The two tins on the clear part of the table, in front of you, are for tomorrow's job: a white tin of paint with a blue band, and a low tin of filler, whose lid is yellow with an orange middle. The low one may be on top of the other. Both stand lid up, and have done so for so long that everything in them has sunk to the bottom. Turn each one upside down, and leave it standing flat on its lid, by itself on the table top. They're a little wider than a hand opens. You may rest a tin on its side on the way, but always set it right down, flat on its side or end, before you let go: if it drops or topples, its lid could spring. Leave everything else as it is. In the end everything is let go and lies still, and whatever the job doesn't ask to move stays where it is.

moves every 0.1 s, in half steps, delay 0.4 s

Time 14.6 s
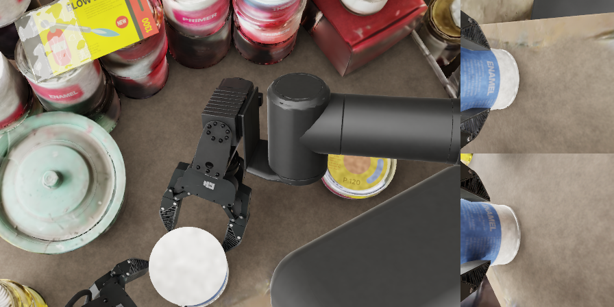C575 R491761287480583448594501465078e582684303 L479762271543583535436500577077e473683170

R502504490
R501504492
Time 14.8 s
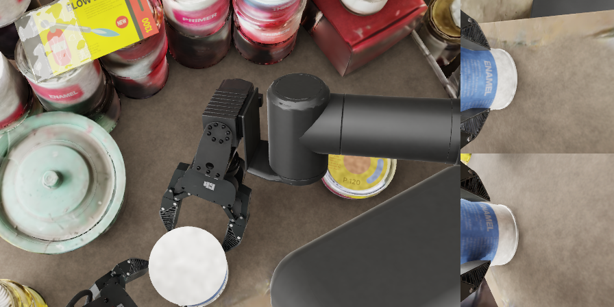C575 R491762287480583448594501465078e582684303 L479763271543583535436500577077e473683170

R501504492
R502504490
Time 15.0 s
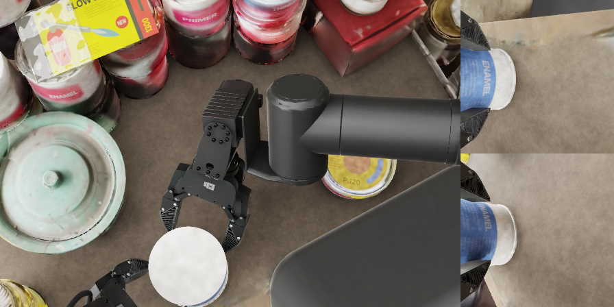C575 R491762287480583448594501465078e582684303 L479763271543583535436500577076e473683170

R502504490
R501504492
R501504492
R502504490
R502504490
R501504492
R501504492
R502502496498500499530 L499498502500502500531
R502502501498500499530 L496498500500502500531
R506498507500500500525 L492494494500500500525
R509494510500500500511 L489492491500500500510
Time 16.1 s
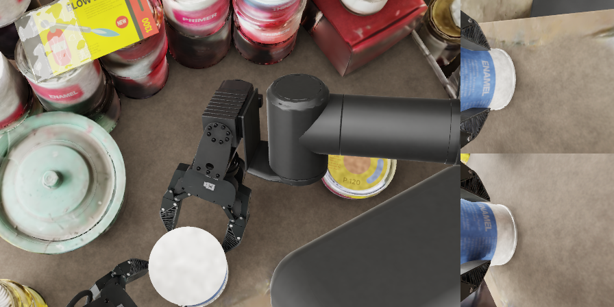C575 R491762287480583448594501465078e582684303 L479763271543583535436500577076e473683170

R509474510 L493476491
R505458509 L494460493
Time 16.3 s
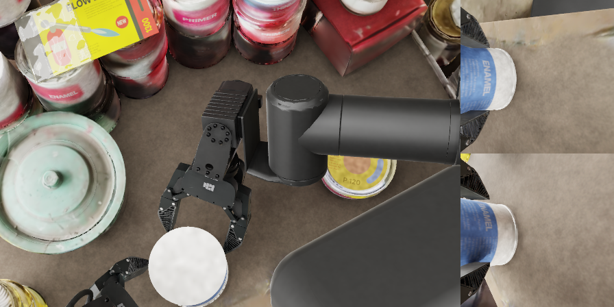C575 R491762286480583447594500465097e582684303 L479763271543583535436500577098e473683170

R514438513502504501500 L507438505500504500500
R527424518500506500500 L519424517500508500500
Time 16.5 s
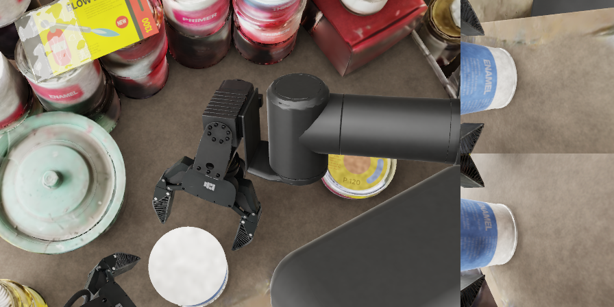C575 R491762287480583447594500465108e583683303 L478762271543583536436500577108e472683170

R543442525500512500500 L535438535502512501500
R553464529502516501500 L546460544504516502500
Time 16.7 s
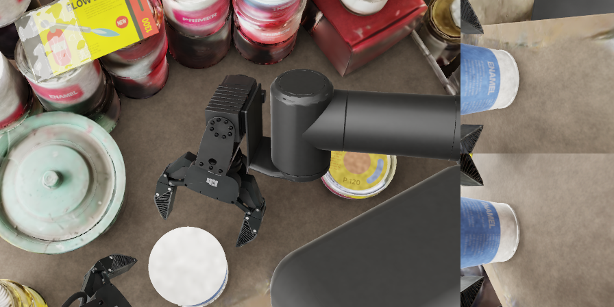C575 R492758287480583447594500465108e584683304 L478758270543583535436500577108e472682169

R563476530500516500500 L552470547502518501500
R539486517500510500500 L531482529502510501500e460510533
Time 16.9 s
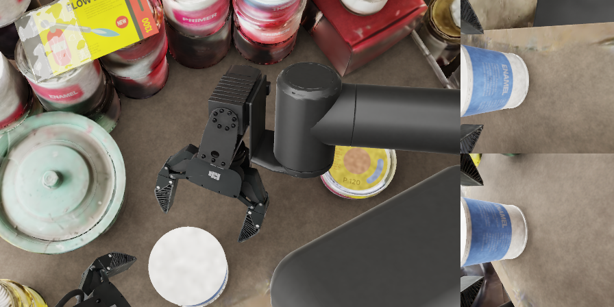C575 R494750289480583448593500463108e589682305 L480751271545583534438502578108e472682169

R540496519500512500500 L531490533502512501500e455510539
R552498525498514499500 L543496536499518502500
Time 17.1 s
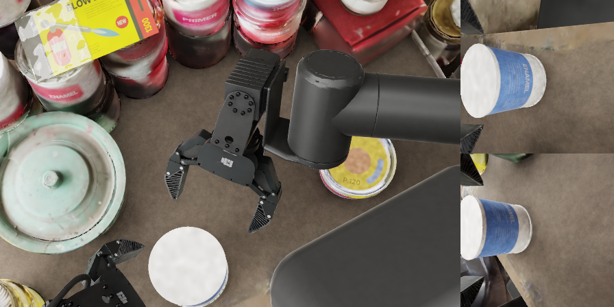C575 R499746292476583450591500458108e595681306 L485746275546583532442501582108e470684173

R569500537499518497500 L555492550502520501500
R541500520500512500500 L534496532500510500500
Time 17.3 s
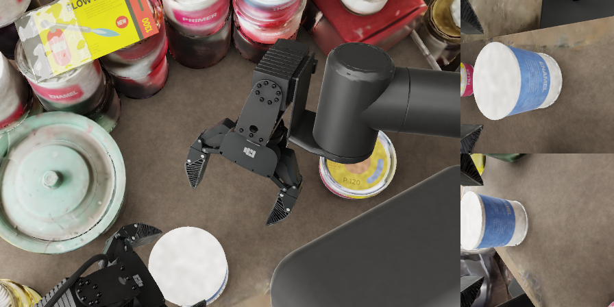C575 R504744295474583451589500454108e601680306 L489744279547582531445500584108e467686176

R542504518500512500500 L534500532500510500500e471510551
R554506526500514500500e551496472 L546504540500516500500e467512566
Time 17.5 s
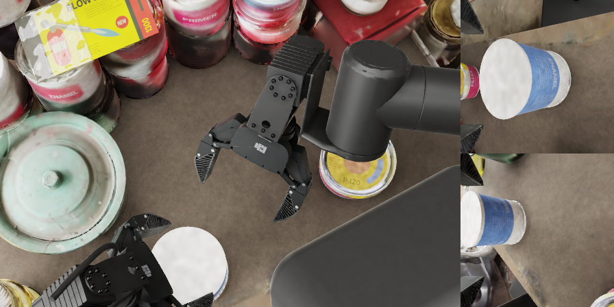C575 R510743298471583452586500448108e608678305 L494744283549583527452500588108e464689183

R569510537501518498500e561492465 L551504548502520501500
R543508517498512499500 L532502531500512500500
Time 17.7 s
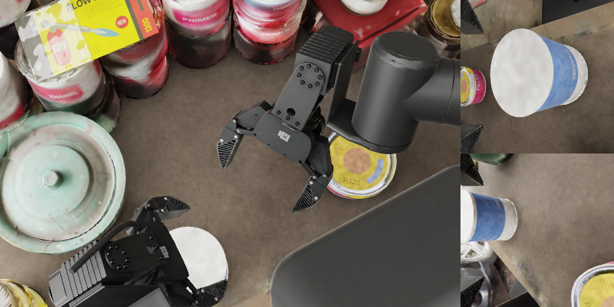C575 R513743300469583453584500445108e612677305 L497743286550583526454500589108e463690187

R545508517498512499500 L534504532500512500500
R554510526500514500500 L543510541499514502500e487506571
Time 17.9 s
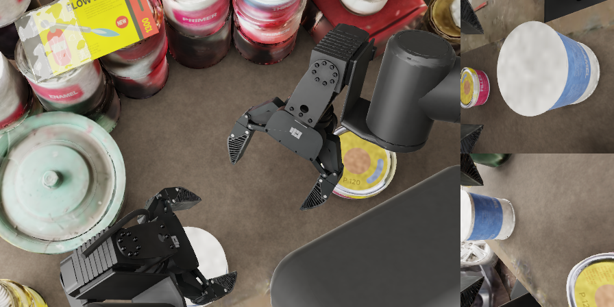C575 R518743303467583455581501441108e617676303 L502744289551583523459500591108e461691193

R570516535501518498500e550488465 L555508550502518501500e487506584
R542510518501510498500e526504465 L529504532502512501500
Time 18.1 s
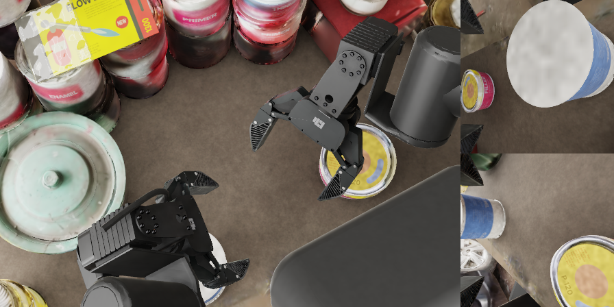C575 R523744306465583457578500437108e621675300 L506744293553583520464500593108e460693198

R544514515498512499500 L532508531500512500500
R552514525497514501500 L544514539499516502500
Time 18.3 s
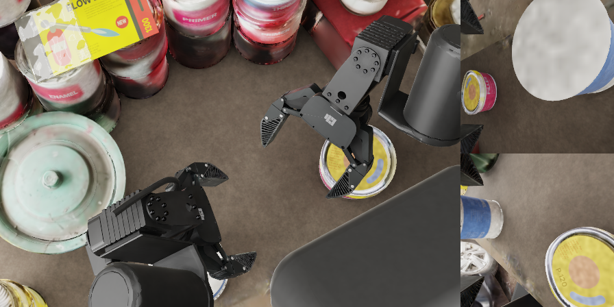C575 R528744308462583458575501434108e625674298 L511745296554583517468501595108e460693204

R570520535499518497500 L557512549500518500500e503496584
R545514522501512498500e518508464 L532508531500510500500e486490557
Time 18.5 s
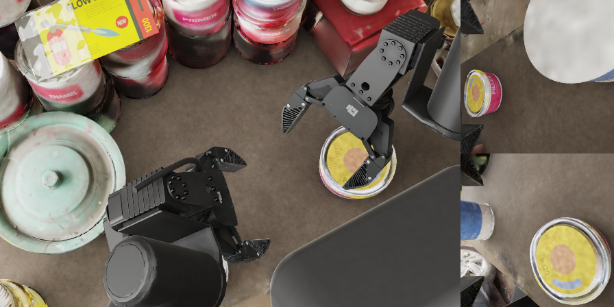C575 R533745311461583460572500430108e629673296 L514745300554583516472500596108e459694211

R545516517501510498500e512516457 L525510533501512503500
R550518522497516501500 L540518539501516503500
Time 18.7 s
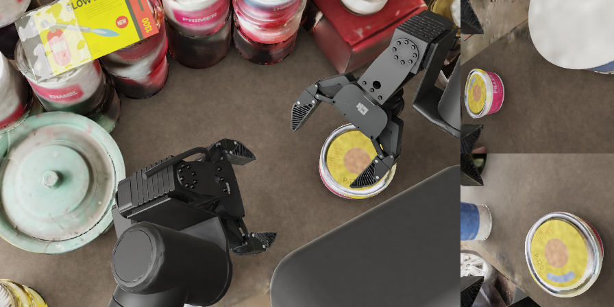C575 R537746313458582462568501427108e632672294 L519747304555583512478500597108e460694217

R563522530499518497500 L551514544500516500500
R546516520499510497500e509508469 L533510530500510500500e500486555
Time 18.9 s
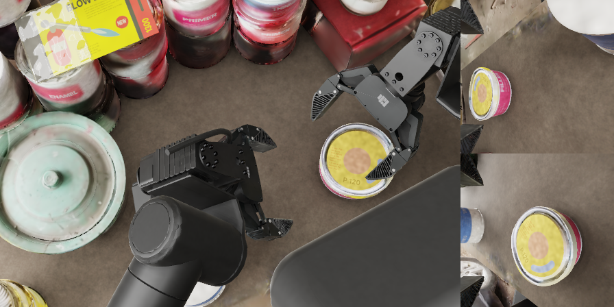C575 R542747317458583464565500424108e635671291 L523748307556582510482500598108e460694223

R536516513499508497500e498520464 L523512523500508500500e493484547
R528518512499510502500 L516516522501510503500
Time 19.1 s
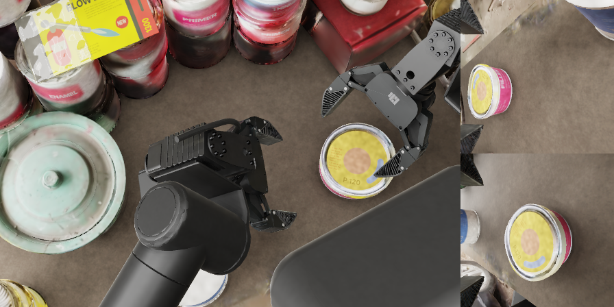C575 R546749318455582466561501421108e636671288 L527750311555583507487500599108e461693229

R532518512500508500500 L521514522499508502500
R526514509501506498500 L519510517500506500500
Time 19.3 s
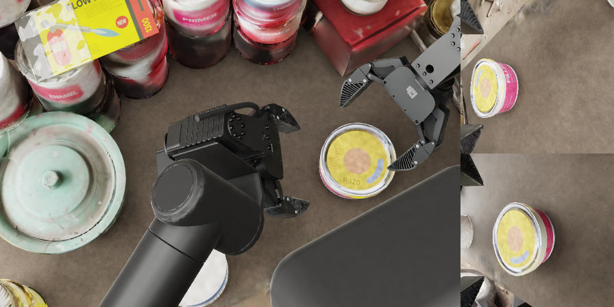C575 R551750321455583468558500418108e638671285 L532750314557582505491500600108e462692234

R523512508501506498500e494516478 L513506515500506500500e495486531
R519510506e489520476 L510506511e492484529
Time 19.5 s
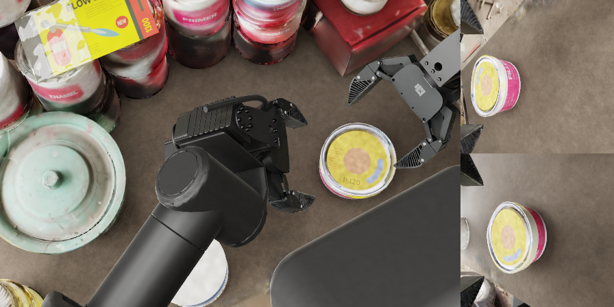C575 R553751322453583469555500417108e638673283 L533752316556583503494500600108e463691238

R512510503497504501500 L505504513
R513508506 L505506509500504500500
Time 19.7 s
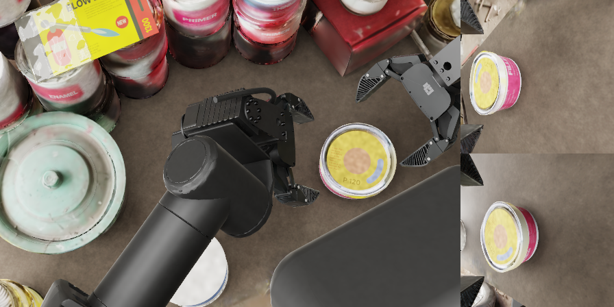C575 R556753324452583471553500415108e638673281 L535753318556583502496500600108e464690241

R514506504500504500500 L509504508
R514506504 L507504509
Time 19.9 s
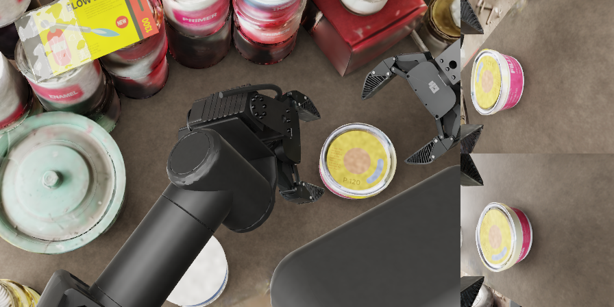C575 R557754324452583471552500415108e638674280 L537754319556583501498500600108e464689244

R514508502e495510487 L510504507500504500500
R510506502e492512488 L507502505
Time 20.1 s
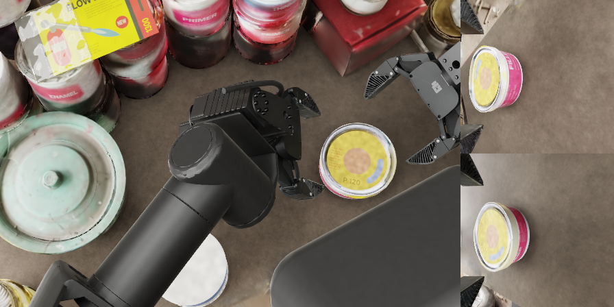C575 R559754325452583471551500414108e637675279 L538755320556583500499500600108e464688245

hold
hold
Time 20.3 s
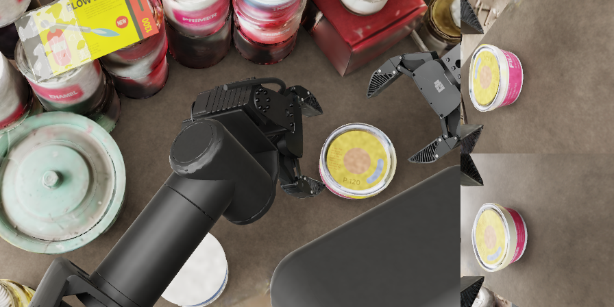C575 R559755325451583472550501413108e637675278 L538755321556583500499500600108e464688246

R503502497
R503502497
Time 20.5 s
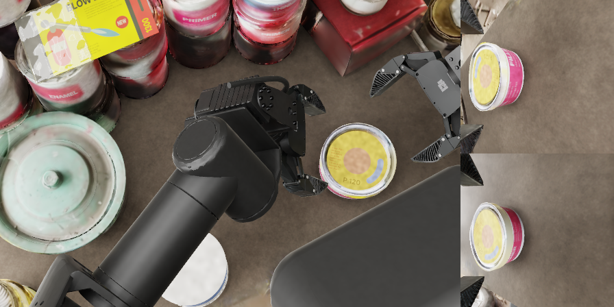C575 R560755326451583472550501413108e637676277 L539756321556583500501500600108e465688247

hold
hold
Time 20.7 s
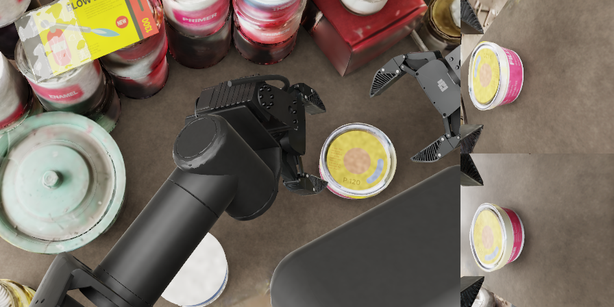C575 R560755326451583472550501413108e637676277 L539756321556583499501500600108e465688247

hold
R505516489 L503514493
R507530479 L505530485
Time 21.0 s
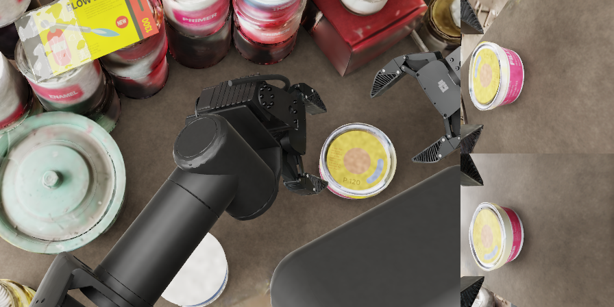C575 R560755326451583472550500413108e637676277 L539755321556583499501500600108e465688247

R504538482 L506540485
R498536490 L504540491
R493536497 L505538498
R489536500e476522496 L507538499
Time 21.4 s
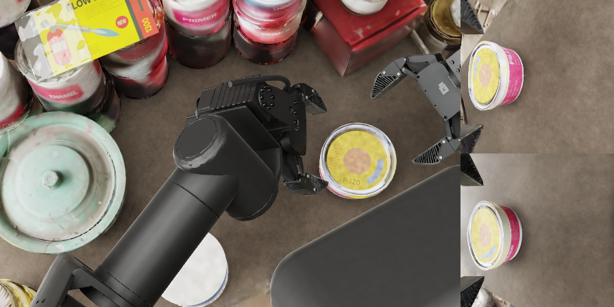C575 R561758324451583473550501413108e637676276 L539758320556583500501500600108e466688247

R489522500500502500486e478520495 L510526498499500502486
R487508501499502502486 L510514498499500502486
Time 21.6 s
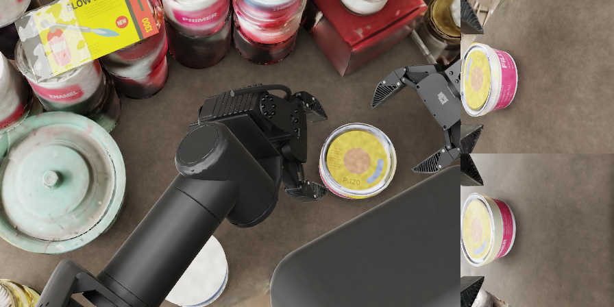C575 R561762323452583472550500413108e636677275 L540762320556583500501500600108e467689246

R491500505500500500468 L509504500500500500468
R493500501500500500474 L504504502500498500475
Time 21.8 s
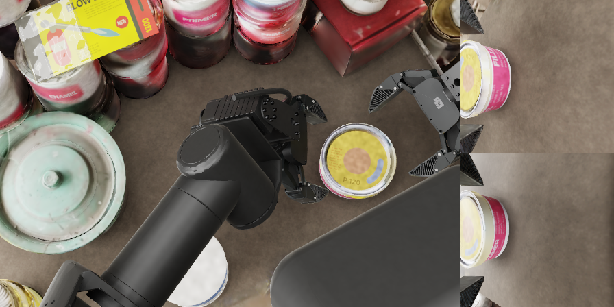C575 R561766322452583472550500413108e634679275 L540765320556583500501500600108e468689247

R494498499500500500483 L504500502500498500483
R491500490497500501491 L505498504502500501492
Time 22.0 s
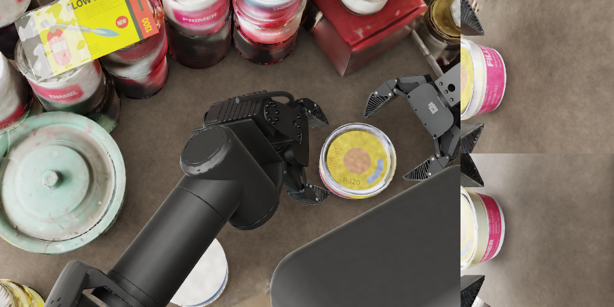C575 R560767322451583472549500413100e632680275 L542767320556583499501500600099e469689247

R491494490497498501491 L505492504502500501492
R491488490499498502491 L506486502503500499492
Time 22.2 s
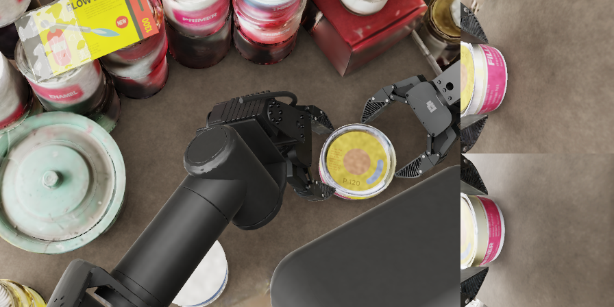C575 R560767324451583473549501413083e632680275 L542767319556583499501501600082e469689247

R489472491 L507472503
R489460491 L508458506
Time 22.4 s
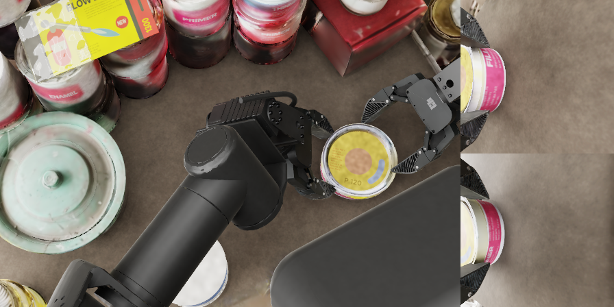C575 R560767324452583473549501413083e632680275 L542767319556583499501501600082e470689247

R488450493 L508448508
R486444492 L508440508
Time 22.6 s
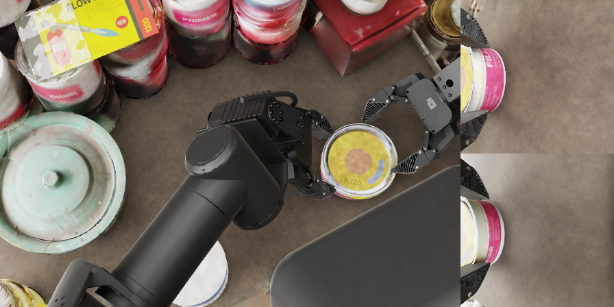C575 R560766324452584473549500413083e632680275 L542766319555583499501501600081e469689247

R486462492 L508460508
R486484492 L508482508
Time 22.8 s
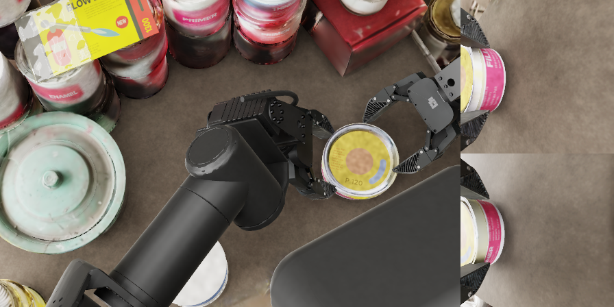C575 R560761323453584473549500413083e634679274 L542762319555583498501502600081e468689247

R487494490 L507492505
R487494490 L507492505
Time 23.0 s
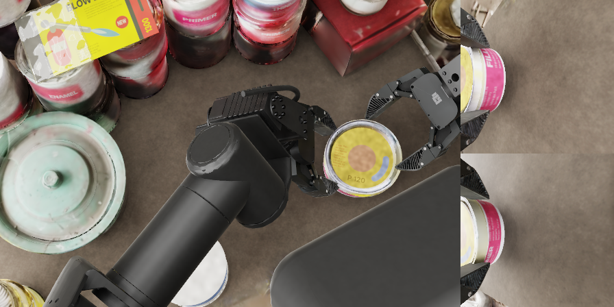C575 R560758323453584473549500413083e635678274 L542758319555583498501502600081e468689247

R485494489 L507492505
R485494489 L507492505
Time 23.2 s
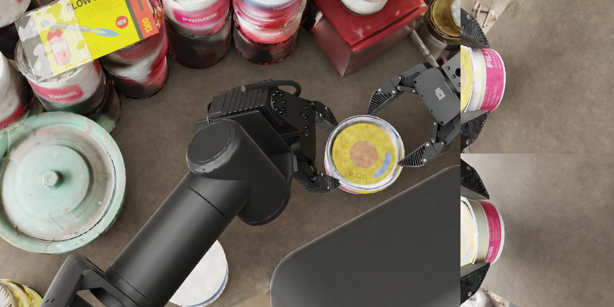C575 R560756324453584474549500413083e636678274 L542757319555583499501501600081e467688247

R487494490 L507492505
R487494490 L507492505
R485494489 L507492505
R485494489 L507492505
R487494490 L507492505
R487494490 L507492505
R485494489 L507492505
R485460489507498505490 L507456505511500500490
R485424489516498509490 L507422505521500502490
R488412488527498514490 L509408504531502503504
R487418484530498515490 L511412500538502503500
R486426481533496514490 L510420498540504504500
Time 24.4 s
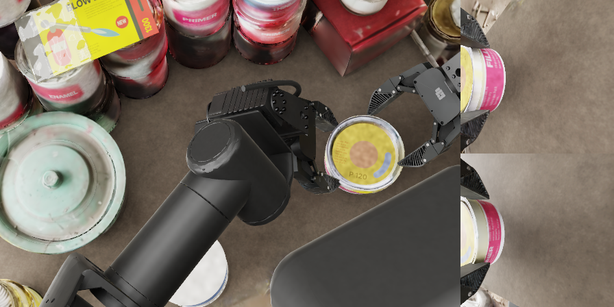C575 R560754324452584476548502412083e637677272 L541754319554584500500500600080e466688246

R486432481533496514490 L510424498540506502500
R485446480532496516490 L509436495539506502500
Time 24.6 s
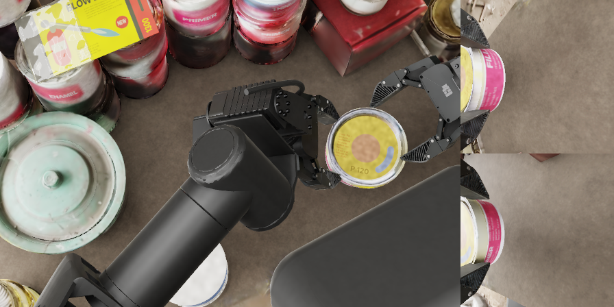C575 R559745325449585485548513413083e641674268 L541745320553585509500489599080e463689244

R485454480532496516490e502486420 L509444495539506502500
R483468479530496515490e496490424 L509458495539508502500
